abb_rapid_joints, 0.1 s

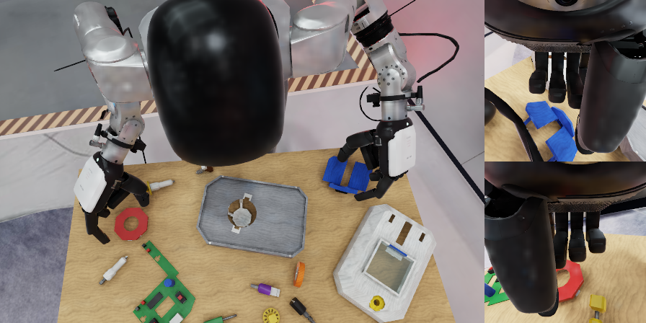R joints 22 -24 -2 -47 -15 38 -37, 116 -247 223, 39 32 -86, 63 -78 -1, 95, tips 11 57 192, -9 212 190, -14 78 131, -32 80 122, -51 87 115. L joints 21 28 37 -12 8 -25 -16, 89 272 260, 4 -77 -64, -97 -19 17, 78, tips -49 -69 186, -70 -202 180, -50 -79 119, -66 -79 108, -83 -84 96. Camera 295 -6 895, -39 5 -92, 13 99 0
T_ROB_R: MoveAbsJ [22.5,-24.0,-1.7,-47.3,-14.7,37.8,-36.9], vmax, fine, tool0;
T_ROB_R: g_MoveTo 95.4;
T_ROB_R: Set_thumb [10.9,56.8,191.8];
T_ROB_R: Set_index [-9.0,212.0,190.4];
T_ROB_R: Set_middle [-14.2,78.1,130.7];
T_ROB_R: Set_ring [-31.8,79.7,122.0];
T_ROB_R: Set_little [-51.4,87.3,115.2];
T_ROB_L: MoveAbsJ [21.4,28.1,37.5,-11.9,7.7,-25.5,-16.4], vmax, fine, tool0;
T_ROB_L: g_MoveTo 77.7;
T_ROB_L: Set_thumb [-49.0,-68.7,185.8];
T_ROB_L: Set_index [-70.4,-202.2,180.3];
T_ROB_L: Set_middle [-49.6,-79.0,118.9];
T_ROB_L: Set_ring [-65.6,-78.6,108.1];
T_ROB_L: Set_little [-83.4,-83.6,95.9];

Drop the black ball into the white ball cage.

T_ROB_R: g_MoveTo 101.4;
T_ROB_R: Set_thumb [10.9,56.9,191.9];
T_ROB_R: Set_index [-9.1,211.2,190.8];
T_ROB_R: Set_ring [-31.7,79.7,121.9];
T_ROB_L: MoveAbsJ [21.9,25.7,39.1,-5.7,10.3,-28.7,-12.7], vmax, fine, tool0;
T_ROB_L: g_MoveTo 86.3;
T_ROB_L: Set_thumb [-49.1,-68.9,186.0];
T_ROB_L: Set_index [-70.4,-202.0,180.4];
